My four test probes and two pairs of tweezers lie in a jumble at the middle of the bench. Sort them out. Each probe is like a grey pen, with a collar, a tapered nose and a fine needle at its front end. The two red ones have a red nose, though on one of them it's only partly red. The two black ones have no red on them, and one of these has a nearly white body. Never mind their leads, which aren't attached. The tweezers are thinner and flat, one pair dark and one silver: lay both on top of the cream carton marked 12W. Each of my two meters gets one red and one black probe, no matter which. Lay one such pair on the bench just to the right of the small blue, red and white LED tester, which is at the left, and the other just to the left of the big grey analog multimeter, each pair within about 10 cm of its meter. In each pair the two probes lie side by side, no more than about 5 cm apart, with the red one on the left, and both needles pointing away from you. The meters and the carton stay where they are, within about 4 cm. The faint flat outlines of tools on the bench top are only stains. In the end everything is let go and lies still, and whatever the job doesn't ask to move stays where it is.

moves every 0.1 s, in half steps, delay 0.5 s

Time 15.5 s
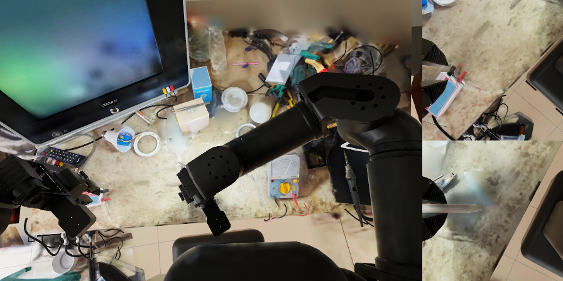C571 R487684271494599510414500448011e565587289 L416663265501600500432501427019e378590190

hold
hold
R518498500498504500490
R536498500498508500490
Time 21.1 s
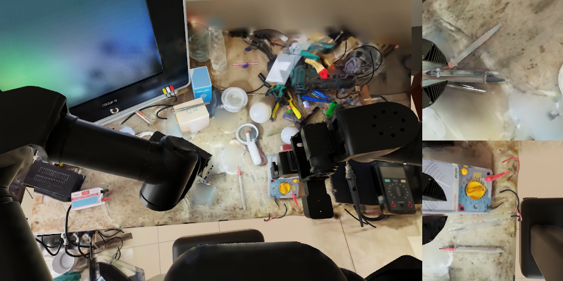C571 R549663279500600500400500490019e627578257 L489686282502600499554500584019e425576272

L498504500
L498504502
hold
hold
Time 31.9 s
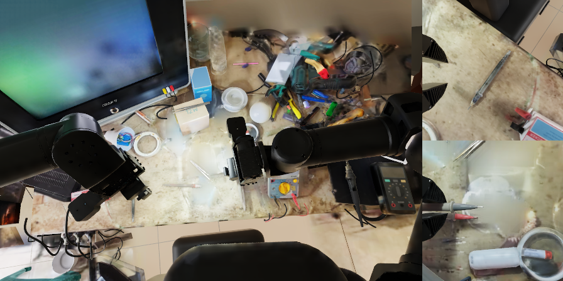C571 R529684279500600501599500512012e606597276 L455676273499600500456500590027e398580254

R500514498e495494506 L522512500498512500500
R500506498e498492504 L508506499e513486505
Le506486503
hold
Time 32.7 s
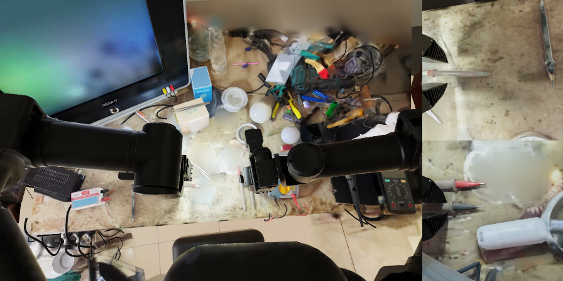C571 R533694277500600500599500511012e611599273 L475682276499600499505501600027e416579269

R500488498500500500506 L498554498
R500476498 L500556498e515518508
R498442502 L500544496e513510507
R500414502 L496528500
R513390507 L498514502
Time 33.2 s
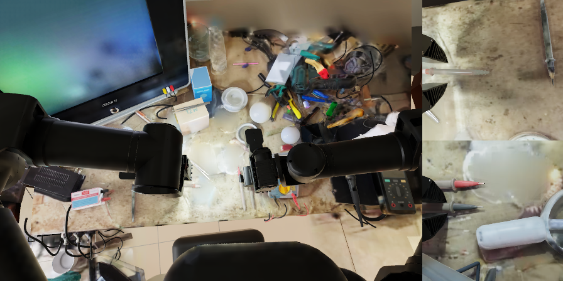C571 R533694277500600500599500510018e611598273 L475686276499600499504501600027e417580270

R531382507e546428467 L500506500
R561406513e563436442
R585434515
R572466508
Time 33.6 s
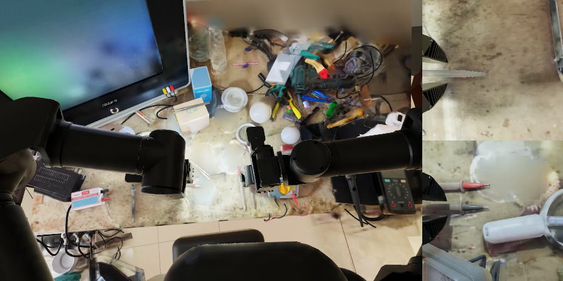C571 R533684277501600499600499510019e614593271 L475694276499600499504501600027e419584271

R546482507
R522494502
R508500503
hold
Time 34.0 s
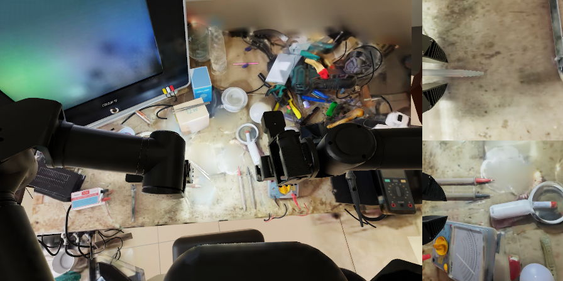C571 R545665278500600500599500511019e623584263 L474695276499600499504501600027e419584271

hold
L500500500500500500473
L500500500500500500473
L501502494500500500481
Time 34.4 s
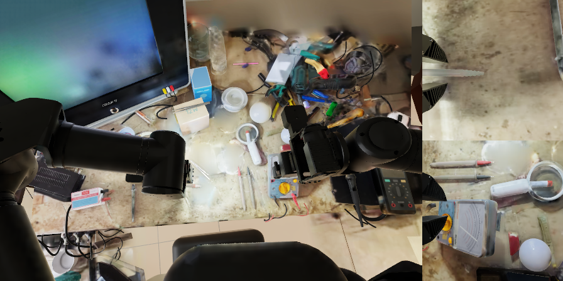C571 R551662279500600500599500510019e629583255 L474695276499600499504501600027e419584271

L499498494498500500492
L499496494498500500492
L498498496500500500492
L498490500
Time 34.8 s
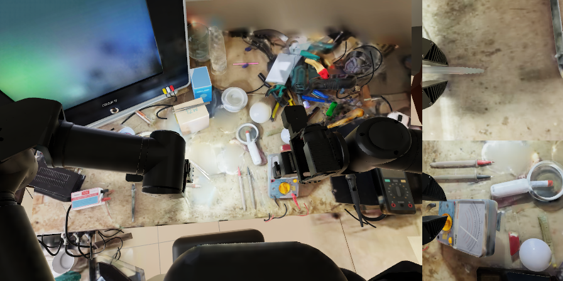C571 R551663279500600500599500510019e629583255 L475694277499600500504500600008e419584271

L498480498
L500456500
L500438500
L500442504
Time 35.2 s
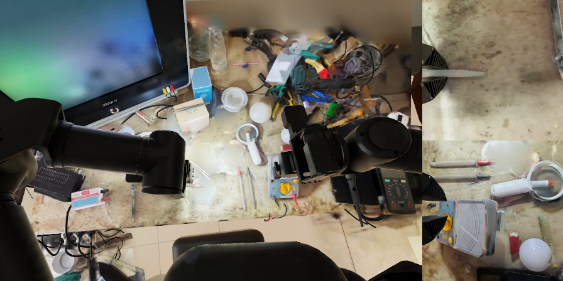C571 R551663279500600500599500510019e629583255 L475694276500600500505500600009e419583271

L500456504e501454494
L498476500e504468496
L498490502
hold
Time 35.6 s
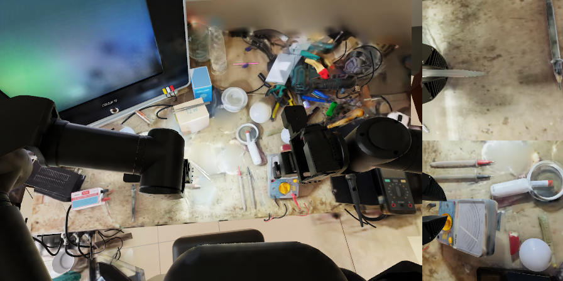C571 R551663279500600500599500510019e629583255 L475687275499600499504501600009e418580270

hold
hold
hold
hold
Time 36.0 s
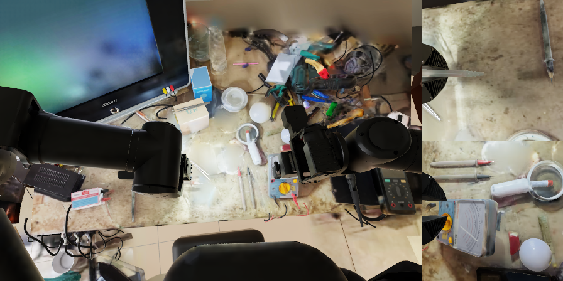C571 R551663279500600500599500510019e629583255 L475682276500600500504500600009e417574269

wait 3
L486500497500490500492
L473498493500480500492
L451498489500454500492
L435498485500432500492
L429498486500418500492e427500446
L431500487500410500492e425496434
L429500490502408502492
L429500486500408502492
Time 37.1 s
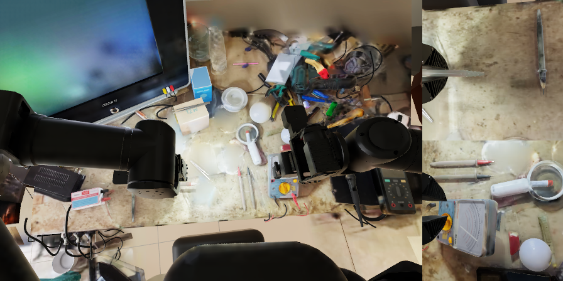C571 R551663279500600500599500510019e629583255 L469681274500600499487501599009e412574265

L429502482500408500492
L430502480500408500492
L420506475498412500492
L412508472500414500492
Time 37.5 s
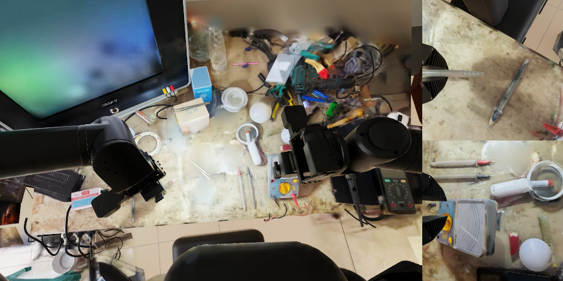C571 R551663279500600500599500510019e629583255 L456680270500600499431501572009e397576252

L420528473500448500492
L432548477500484498492
L457552489
L485548492
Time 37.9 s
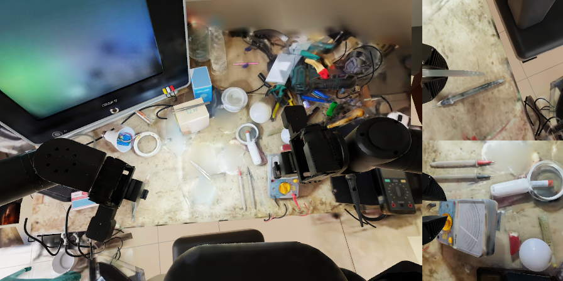C571 R551663279500600500599500510019e629583255 L441681266501600499401501514009e383581231

L498534496
L496526496
L496514500
L496506500
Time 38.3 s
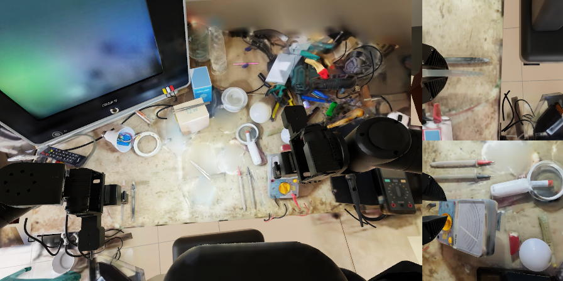C571 R551663279500600500599500510019e629583255 L427688263501600500400501491009e378587214

L496502500
hold
hold
hold
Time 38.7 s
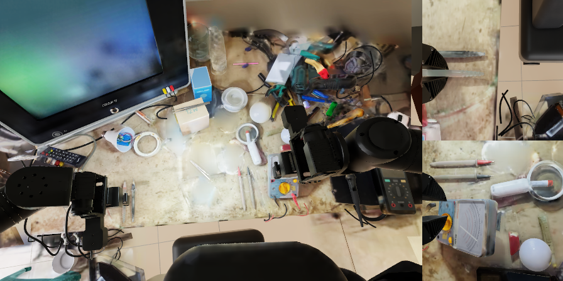C571 R551663279500600500599500510019e629583255 L428693262501600500400501491009e378588216

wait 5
L500500500500500500514
L500500500500500500511
L500500500500500500509
hold
hold
hold
hold
